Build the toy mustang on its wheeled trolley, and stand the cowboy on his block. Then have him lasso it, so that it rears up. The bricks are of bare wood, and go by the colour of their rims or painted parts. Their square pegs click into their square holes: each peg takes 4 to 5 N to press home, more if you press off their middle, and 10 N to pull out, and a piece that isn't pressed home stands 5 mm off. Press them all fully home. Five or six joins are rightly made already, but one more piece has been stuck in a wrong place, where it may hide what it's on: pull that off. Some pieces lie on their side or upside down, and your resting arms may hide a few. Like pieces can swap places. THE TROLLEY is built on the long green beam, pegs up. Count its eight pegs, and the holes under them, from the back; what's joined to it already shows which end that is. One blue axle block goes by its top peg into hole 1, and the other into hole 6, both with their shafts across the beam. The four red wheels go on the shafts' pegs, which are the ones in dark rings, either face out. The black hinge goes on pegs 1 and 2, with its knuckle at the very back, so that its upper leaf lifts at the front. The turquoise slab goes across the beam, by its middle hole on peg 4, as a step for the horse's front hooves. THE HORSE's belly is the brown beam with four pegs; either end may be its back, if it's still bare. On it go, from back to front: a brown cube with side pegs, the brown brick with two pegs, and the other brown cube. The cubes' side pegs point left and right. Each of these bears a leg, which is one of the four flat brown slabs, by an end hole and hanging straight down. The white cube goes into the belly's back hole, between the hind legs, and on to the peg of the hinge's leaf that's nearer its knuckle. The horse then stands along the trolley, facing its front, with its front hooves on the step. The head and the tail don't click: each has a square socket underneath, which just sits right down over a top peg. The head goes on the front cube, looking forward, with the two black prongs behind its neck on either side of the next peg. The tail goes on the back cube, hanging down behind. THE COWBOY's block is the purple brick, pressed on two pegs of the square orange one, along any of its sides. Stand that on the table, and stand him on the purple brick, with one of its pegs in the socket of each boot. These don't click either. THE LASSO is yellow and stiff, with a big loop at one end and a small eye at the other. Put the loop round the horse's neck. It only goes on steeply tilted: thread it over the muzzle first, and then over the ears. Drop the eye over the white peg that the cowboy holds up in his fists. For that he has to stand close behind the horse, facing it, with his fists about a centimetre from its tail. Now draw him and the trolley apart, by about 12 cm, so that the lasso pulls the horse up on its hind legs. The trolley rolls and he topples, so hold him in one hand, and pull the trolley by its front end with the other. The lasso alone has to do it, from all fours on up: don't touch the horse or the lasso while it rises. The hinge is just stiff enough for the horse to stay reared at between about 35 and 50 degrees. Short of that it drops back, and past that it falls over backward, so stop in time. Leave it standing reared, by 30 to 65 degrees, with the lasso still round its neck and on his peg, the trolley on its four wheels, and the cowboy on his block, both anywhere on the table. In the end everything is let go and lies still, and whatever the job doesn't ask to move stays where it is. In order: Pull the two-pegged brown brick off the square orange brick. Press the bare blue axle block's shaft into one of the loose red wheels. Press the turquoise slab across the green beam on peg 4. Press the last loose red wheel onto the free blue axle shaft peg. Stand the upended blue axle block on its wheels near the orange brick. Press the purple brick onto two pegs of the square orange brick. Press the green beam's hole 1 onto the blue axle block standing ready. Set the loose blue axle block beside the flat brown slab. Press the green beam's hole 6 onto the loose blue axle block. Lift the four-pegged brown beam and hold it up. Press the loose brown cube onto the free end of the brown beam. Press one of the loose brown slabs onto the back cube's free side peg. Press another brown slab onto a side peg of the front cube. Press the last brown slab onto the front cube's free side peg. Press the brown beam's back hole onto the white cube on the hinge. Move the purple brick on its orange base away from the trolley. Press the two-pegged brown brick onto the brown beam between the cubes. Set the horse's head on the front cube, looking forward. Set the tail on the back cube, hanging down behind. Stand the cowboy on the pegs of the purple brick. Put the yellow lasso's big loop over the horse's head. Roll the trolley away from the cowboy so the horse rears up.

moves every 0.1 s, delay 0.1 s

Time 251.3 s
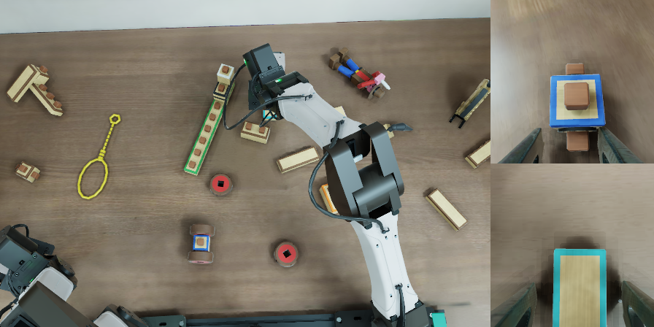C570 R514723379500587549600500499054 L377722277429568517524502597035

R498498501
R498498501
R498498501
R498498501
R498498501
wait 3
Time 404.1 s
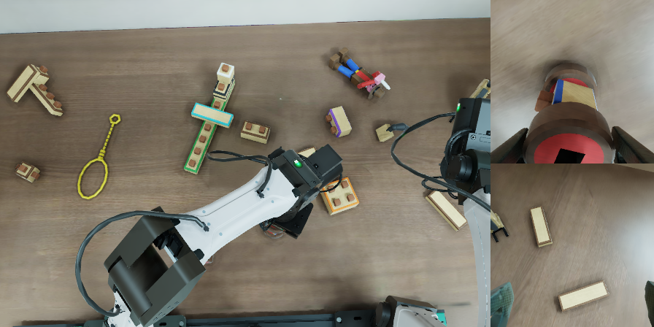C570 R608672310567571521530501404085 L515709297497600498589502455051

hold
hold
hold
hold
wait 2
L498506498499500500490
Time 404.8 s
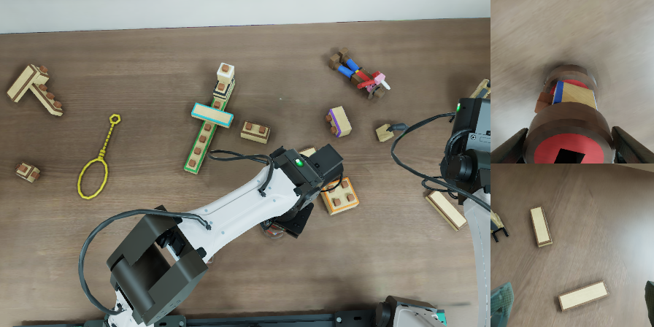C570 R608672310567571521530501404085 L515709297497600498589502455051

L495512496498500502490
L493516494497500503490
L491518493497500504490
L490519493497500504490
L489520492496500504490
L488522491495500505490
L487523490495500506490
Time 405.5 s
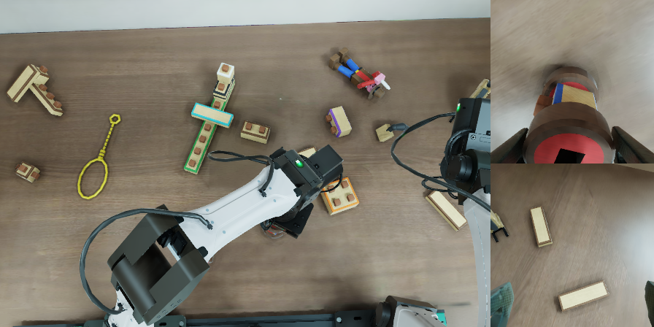C570 R608672310567571521530501404085 L515710297497600498589502455051

L485526489494500507490
L485526489494500507490
L485526489494500507490
L485526489494500507490
L485526489494500507490
L485526489494500507490
L485526489494500507490
L485526489494500507490
L485526489494500507490
L485526489494500507490
L493513494497500503490
L500500500500500500490
L500501500500500500514
L499502500500500500512
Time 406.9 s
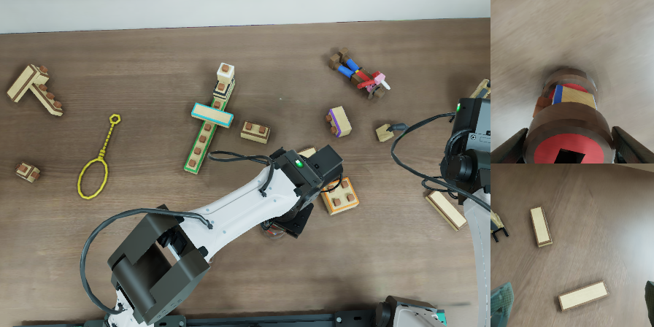C570 R608672310567571521530501404085 L515711297497600498589502455052

L499502500500500500510
hold
L501486501501499499500
L502472503501499498500
L506458506502498496500
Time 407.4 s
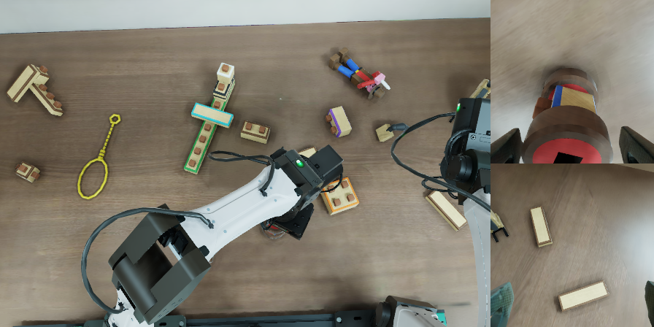C570 R608672310567571521530501404085 L515710297496600497589502455063

L508453508504498494500
L504461507501491493500
L499470506497484494500
L495479504494479495510
L497486503492477494510
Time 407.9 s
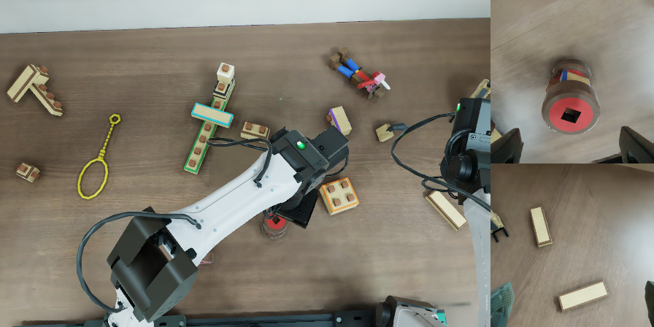C570 R608672310567571521530501404085 L515698300498600496593500463065

L498492500490476495506
L498496499489475496500
L498498499488475497500
L498500498487475497500
L498501499487475497500
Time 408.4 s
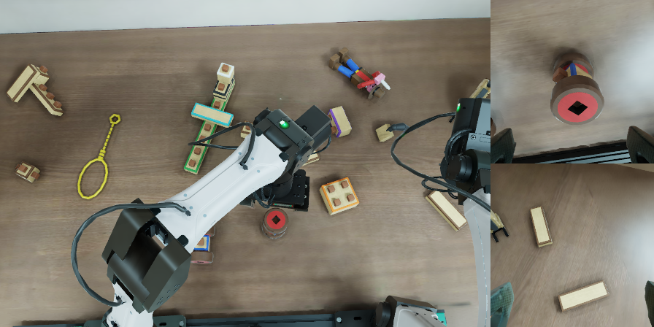C570 R608672310567571521530501404085 L512697301504599483600495496073

L498500498487475497500
L498498498488475497500
L499496498488475497500
L499496498488475497500
L498496498487475497500
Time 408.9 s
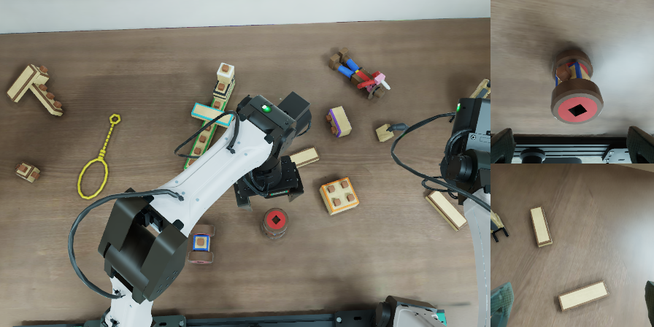C570 R608672310567571521530501404085 L510696303513596475597493524073

L497496497487475497500
L497497497487475497500
L497497495486475497500
L497496495486475497500
L500500493489480497500
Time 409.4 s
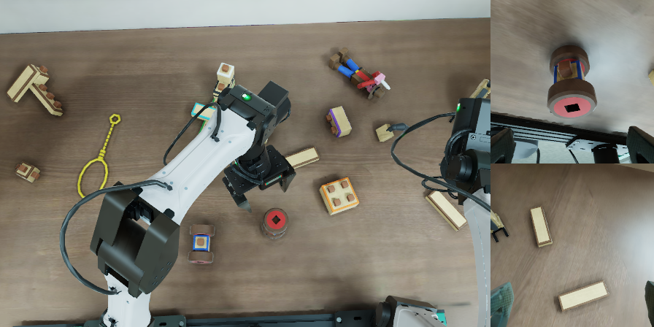C570 R608672310567571521530501404085 L509696304524592468585496553073

L503504491492486497500
L504505488494491498500
L504502488496493498500
L504501489497494498500
L503500489497494497500
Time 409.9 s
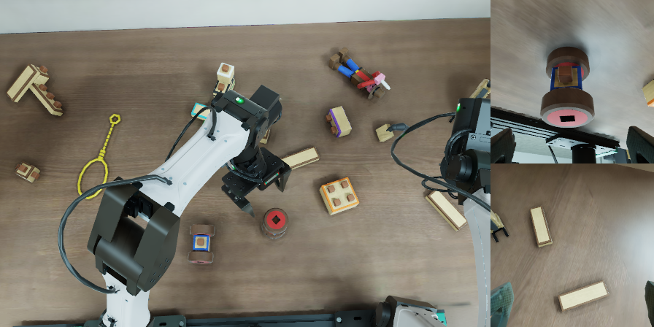C570 R608672310567571521530501404085 L509701304529589465575501566073

L503499489497495497500
L504497489498496497500
L503493490499497497500
L502491490499498497500
L502490491500499497500
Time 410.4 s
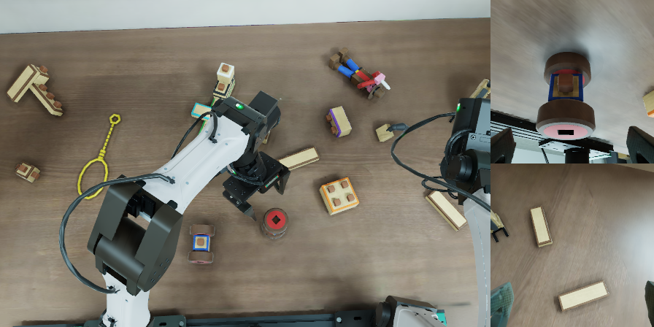C570 R608672310567571521530501404085 L509704303531588465572503569073

L503489492500500497500
L503489492500500497500
L503489492500500497500
L503489493501500496500
L503489493501500496500
L503489492500500497500
L502489491500500497500
L503489492501500497500
L503489492501500497500
L502489492500500497500
L502489492500500497500
L502489492501500497500
L503489493501500496500
L502489492501500497500
L502489492500500497500
L502489492500500497500
L502489492501500497500
L503489493501500496500
L502489492501500497500
L502489492500500497500
L502489492500500497500
L502489492501500497500
L506497489501499496500
L509504484500498497500
L509508480499499497500
L508507481
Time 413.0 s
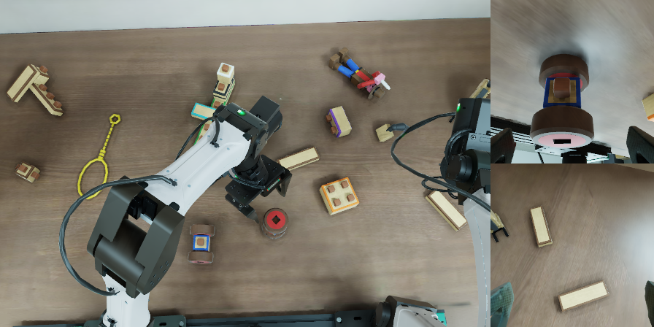C570 R608672310567571521530501404085 L511707302532588466571501570073

L507504484
L506501486
L505498487
L504497488
L504498488
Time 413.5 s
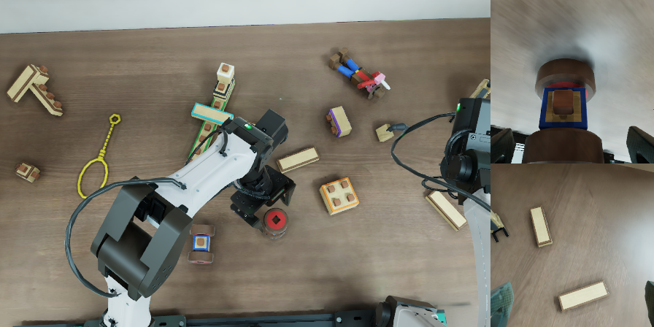C570 R608672310567571521530501404085 L513712299532588466571501570073

L504499488
L505500487
L505500487
L503498488
L502496489
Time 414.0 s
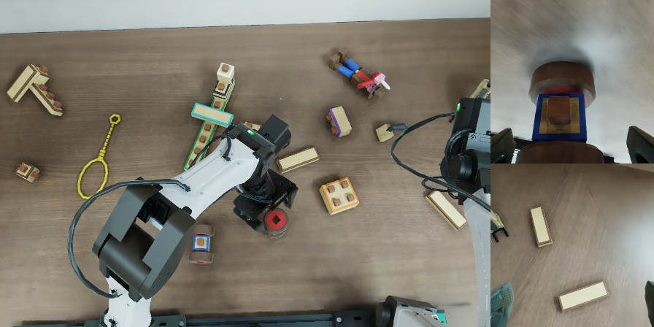C570 R608672310567571521530501404085 L515714298533588466571501570073

L501494491
L502494491
L502494491
L502494491
L502494491
L502494491
L501494493
L501494496
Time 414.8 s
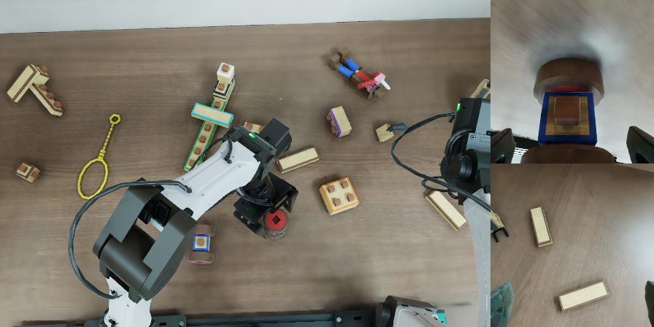C570 R608672310567571521530501404085 L515714296533588465571502570073

L501495499
L501497499
L500497499
L500497500
L500497500
L500497500
L500497500
L500497500
L500498500
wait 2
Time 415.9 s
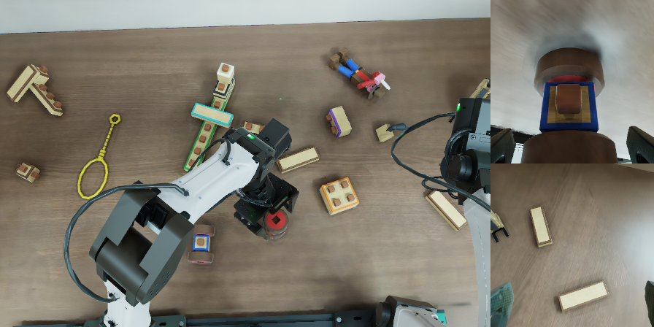C570 R608672310567571521530501404085 L515713296534587465571500571073

hold
hold
L500500499500500500460
L500500499500500500460
L500500500500500500460
L500500500500500500460
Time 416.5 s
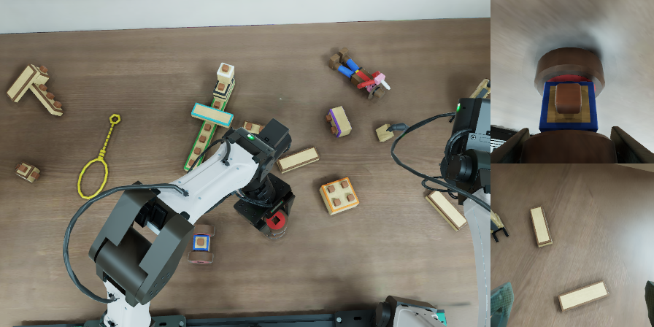C570 R608672310567571521530501404085 L515713296534587465571500571051

L500500500500500500460
L500500500500500500460
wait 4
L500487502503500501490
L500475505506500501490
L502464508509501501490
L504458515512501500490
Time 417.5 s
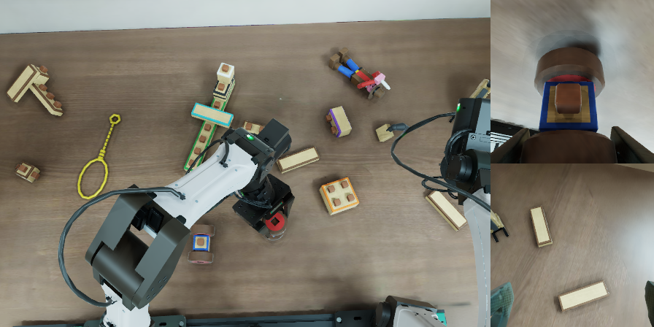C570 R608672310567571521530501404085 L514710294533588465571501570051

L502468519517502504490
L497480519521503509490
L492491518523503514490
L488495519524503516490
L486496522524502517490
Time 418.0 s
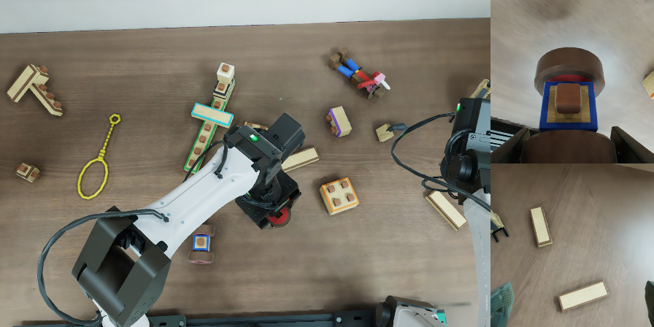C570 R608672310567571521530501404085 L515701297526595481575493566051

L485496522525502517490
L484498523525502518490
L483499522525502519490
L480501520525502520490
L479502520525502520490
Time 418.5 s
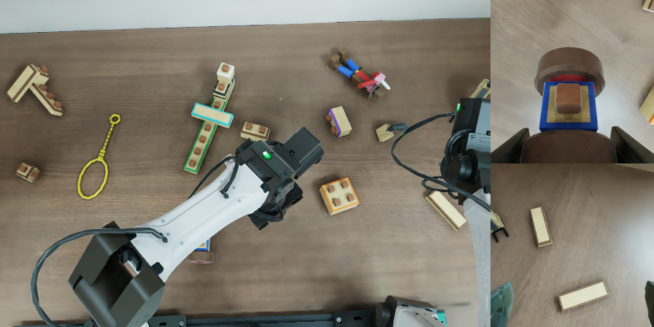C570 R608672310567571521530501404085 L511700301508600506580491559051

L480498521525502519490
L481494523526503518490
L483492524527503518490
L484490524527503518490
L496491527528503519490
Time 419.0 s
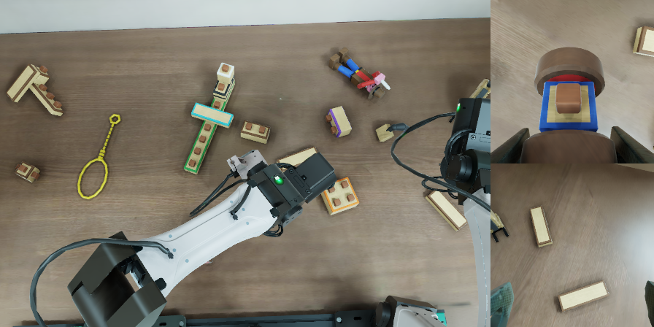C570 R608672310567571521530501404085 L508701305490594532585491552051

L507492531528503519490
L520496534527503519490
L529500537526502518490
L526498533522501514490
L528495533522501513490
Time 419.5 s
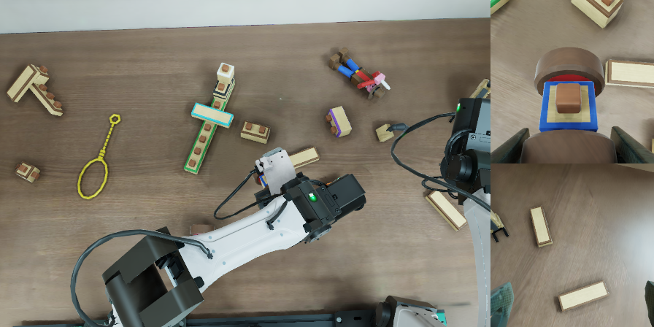C570 R608672310567571521530501404085 L515702313477579557590496543051

L531494534523501513490
L528496530522501512490
L526501531521502514490
L525501534521502513490
L525501535521502513490
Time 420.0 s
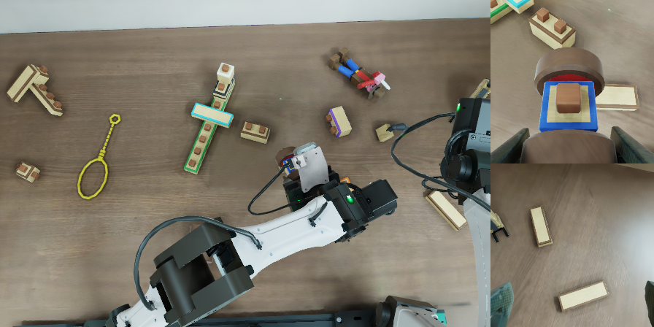C570 R608672310567571521530501404085 L526702321472565571592496540051

L513507527515501512490
L504511521511501510490
L500512518508500509490
L495513516507500509490
L493516514505500510490
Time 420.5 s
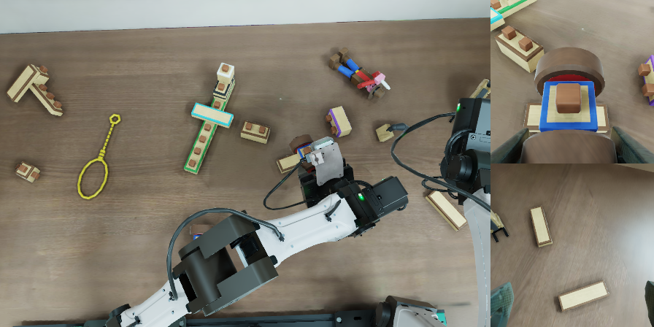C570 R608672310567571521530501404085 L533706328472555579593494537051

L491516512504499510490
L488518512504498511490
L489519512504498510490
L488519511504498510490
L488517511503499510490
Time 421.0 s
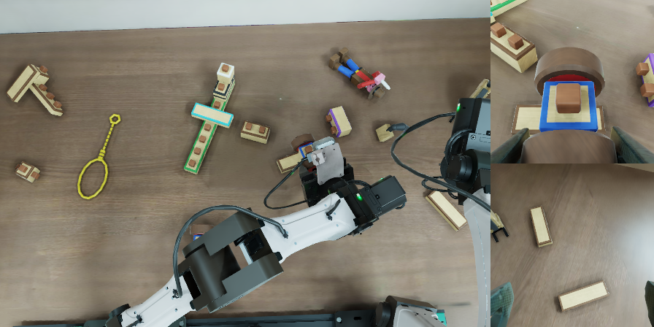C570 R608672310567571521530501404085 L534709330473554580593493536051

L488514510503499510490
L488512509503498510490
L489511507503498510490
L489511507503498509490
L490510507503498509490
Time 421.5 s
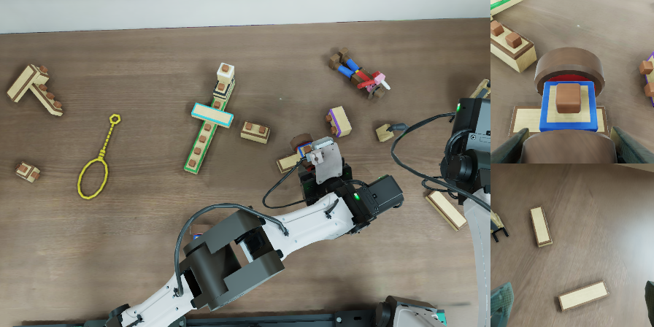C570 R608672310567571521530501404085 L533710331473553580593494536051

L490509507504498509490
L490509507504498509490
L490509507503498509490
L490510507503498509490
L490510507503498509490
L490509507503498508490
L490509507503498508490
L490509507503498508490
L490509507503498508490
L490509507503498508490
L491507506503499507490
L494503505503499505490
L497499503502500503490
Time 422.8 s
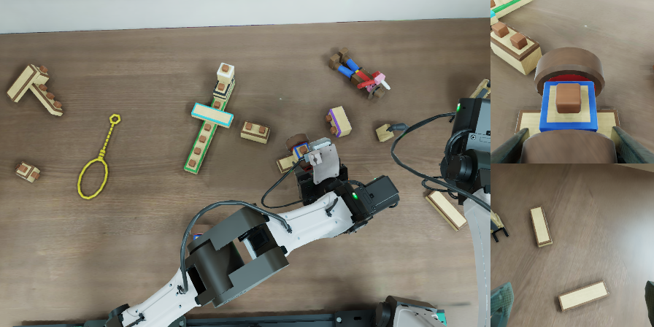C570 R608672310567571521530501404085 L531713332469551580593499537051

hold
hold
hold
L499505502
L499510502502499501490
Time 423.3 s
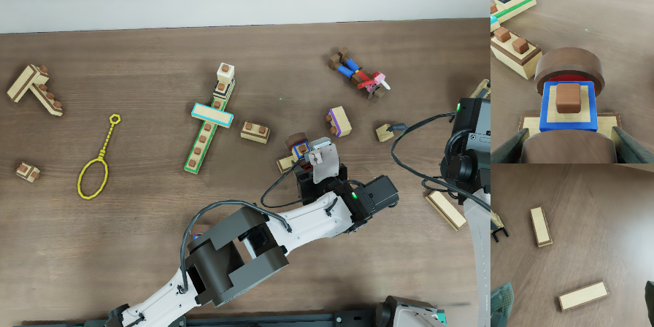C570 R608672310567571521530501404085 L531712332468549581593499537051

L498510501
L498511500
L499509500
L499508500
L498509500
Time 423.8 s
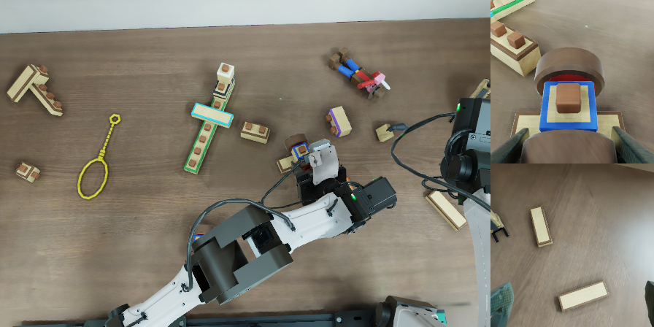C570 R608672310567571521530501404085 L531716333468548581593500537051

L498509500
L498508500
L498509499
L498509499
L498508498
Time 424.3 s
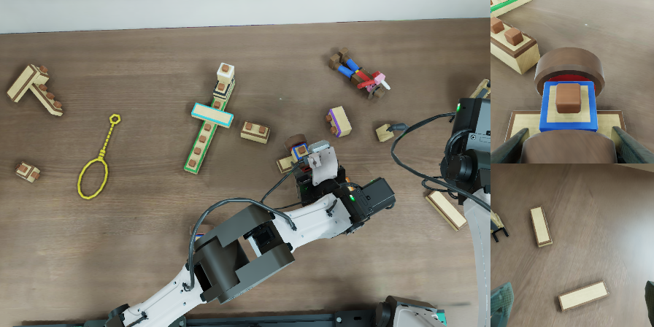C570 R608672310567571521530501404085 L531717333468547582593499537051

L498508498
L498508498
L498508498
L498508498
L498508498
L498508498
L498508498
L499508498
L499508498
L499508498
L499508498
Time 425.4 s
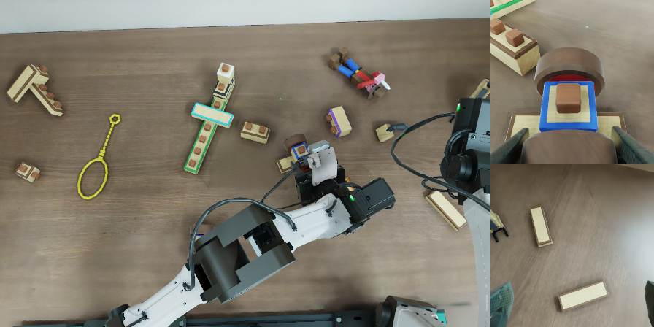C570 R608672310567571521530501404085 L531717333467546582593498538051

L499508498
L499508498
L499508498
L499508498
L499508498
L499507498
L499507497
L499507497
L499507497
L500507497497501501490
L500507497497501501490
L500507497497501501490
L500507497497501501490
L500507497497501501490
L500507497497501501490
L500501499499500501490
L500495500500500500490
L501496498
L502497497
L502498497
L502498497
L501498498
L501498498
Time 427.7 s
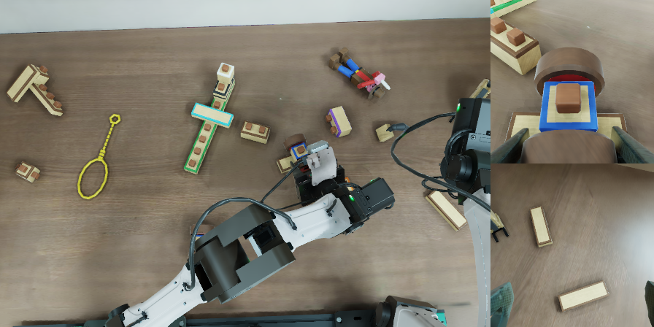C570 R608672310567571521530501404085 L531717334467546582592497539051

L501498498
L501498498
L501498498
L501498498
L501498498
L501498499
L501498499
L501498499
L501498499
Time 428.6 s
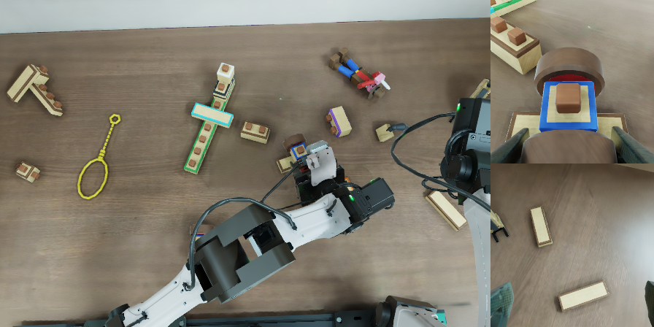C570 R608672310567571521530501404085 L530717333467546582592497539051

L501498499
L501498499
L501498499
L501498499
L501498499
L502498499
L502498500
L502498500
L502498500
L502498500
L502498500
L502498500
L502498500
L502498500
L502490500
L502483500
L503485500
L506487502501500496490
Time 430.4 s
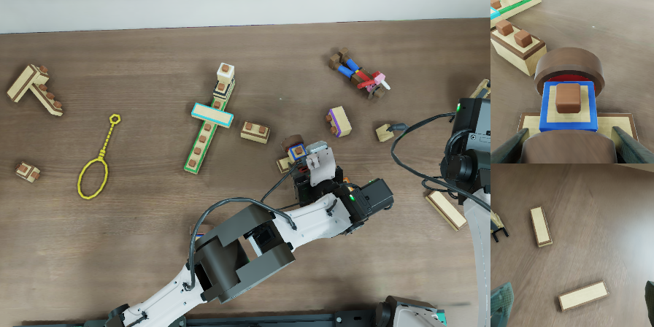C570 R608672310567571521530501404085 L529717333465546581592501539051

L506491502502500496490
L507494502502501496490
L507493502502501496490
L505493502502500496490
L505494501502500496490
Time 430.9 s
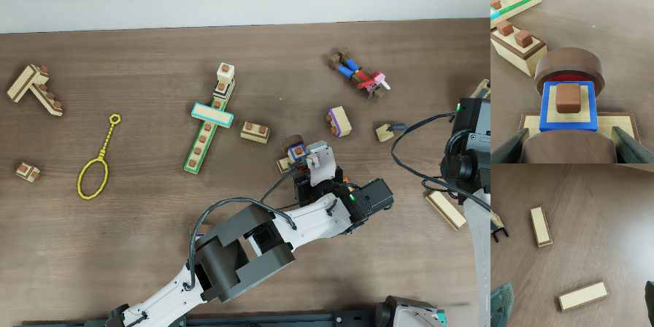C570 R608672310567571521530501404085 L529717333465546581592502539051

L505493501502500496490
L505493501502500496490
L505493501502500496490
L505493501502500496490
L505493501502500496490
L505494501501500496490
L504494501501500497490
L503493501
L503493501
L503493501
L503494501
L503493501
L503494501
L503494501
L503493501
L503493501
L503494501
L503493501
L503494501
L503493501
L503493501
L503493501
L503497501
L503500501
L502502501
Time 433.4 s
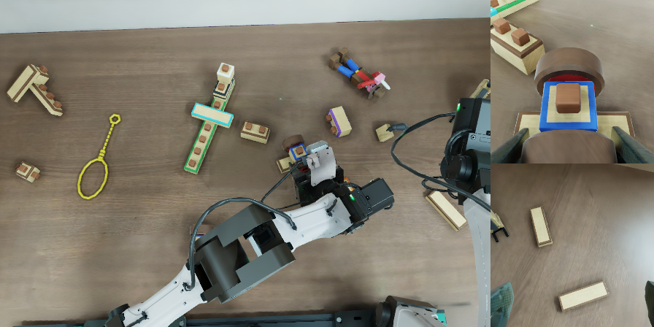C570 R608672310567571521530501404085 L530717333466547581592500539051

L501505500
L499508500
L498510500
L497510499
L497510499
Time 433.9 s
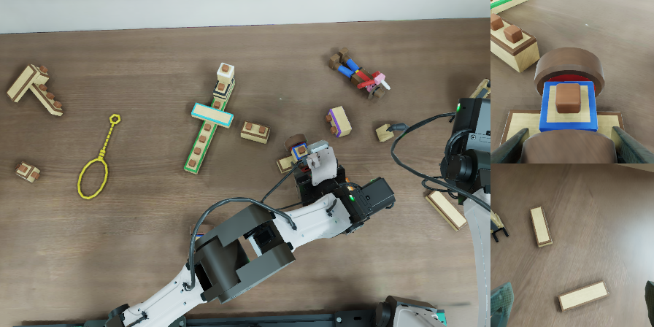C570 R608672310567571521530501404085 L531717334468547582592496539051

L497510498
L496510498
L497509499
L496510499
L496510498
L497510498
L496510498
L496510498
L496510499
L496510498
L496510498
L496510498
L496510498
L496510498
L496510498500500503490
L497509498499500503490
L497509498499500503490
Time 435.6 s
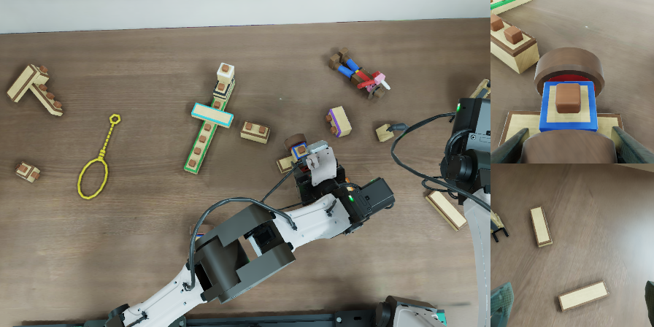C570 R608672310567571521530501404085 L531717334468546583592495539051

L497509498498500503490
L497509498498500503490
L499506498494500501490
L500503498491500498490
L502500499488500495490
L505496501486500491490
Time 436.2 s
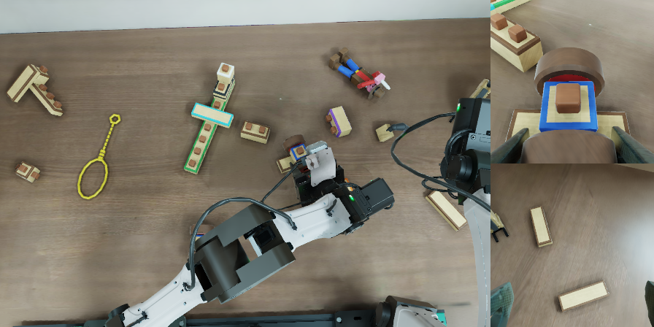C570 R608672310567571521530501404085 L530718333467549580592497540051

L506496502489500492490
L507496502493501492490
L507495502496501493490
L505495502496501494490
L505495502496501494490
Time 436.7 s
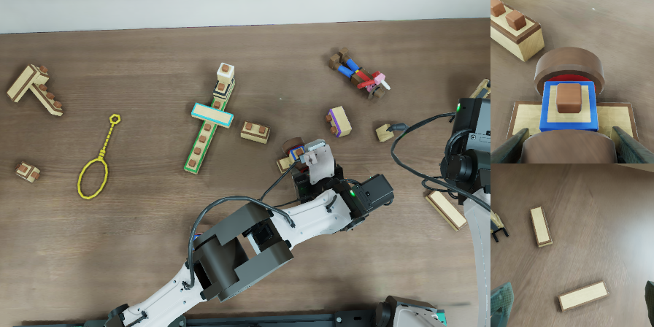C570 R608672310567571521530501404085 L530719332468555577592499540051

L505495502496500495490
L504495502496500495490
L505495502496500494490
L506495502496501494490
L505495502496501495490
L505495502496500495490
L504495502496500495490
L505495502496501494490
L505495502496500494490
L504495502496500495490
L505495502496500495490
L505495502496501494490
L506495502496500494490
L504495502496500495490
L505495502496500495490
L505495502496500494490
L506495503496500494490
L505495502496500494490
L505495502496500494490
L505495502496500494490
L505495502496500494490
L505495502496500494490
L505495502496500494490
L505495502496500494490
L505483506501500494514
L504472510505499495512
L503472510504499495510
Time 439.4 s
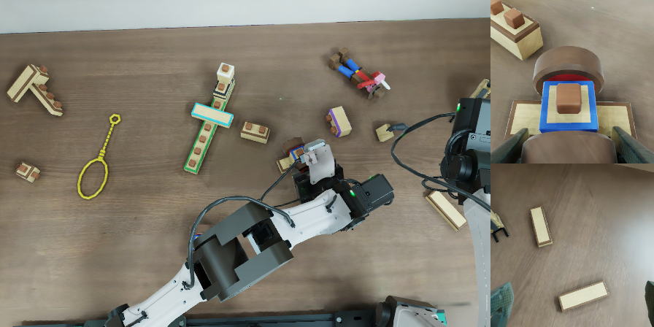C570 R608672310567571521530501404085 L530719332468555577592498540057

L503472509505499496500
L507460502505499495500
L510447496506499493500
L515435493508499490500
L521426490509500486500
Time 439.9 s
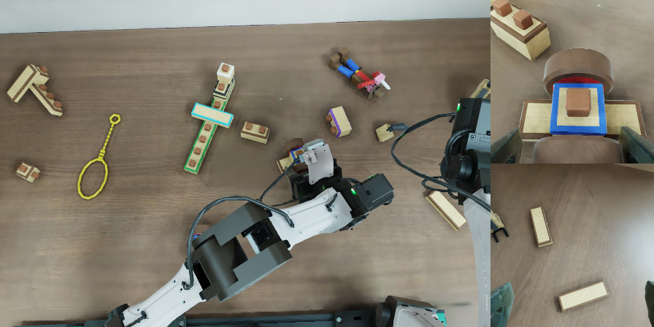C570 R608672310567571521530501404085 L529717331466556575592502540062

R489506508 L510433493507502487500
R478512516 L494444498505504490500
R470518522500501501500 L478457500501506495500
R479513516500503501500 L480470501499505499500
R479509517503504500500 L473477506498506501490
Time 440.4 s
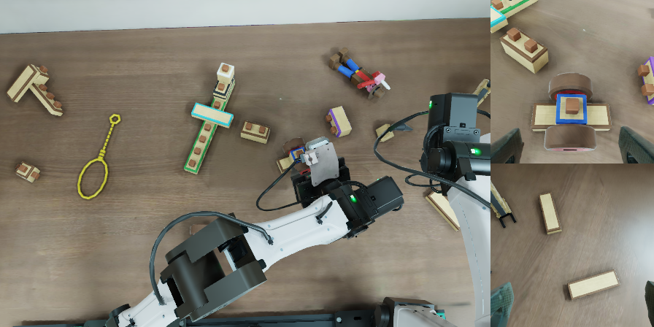C570 R602677314565573521532498405085 L530702326475558578593492535062

R476506521505504499500 L468480508497508501490
R470510525504503499500 L460479509496510502495
R480507518503504499500 L471476508498509501500
R480507518504504499500 L471477507497510502500
R476507521505504499500 L467482507496512502500
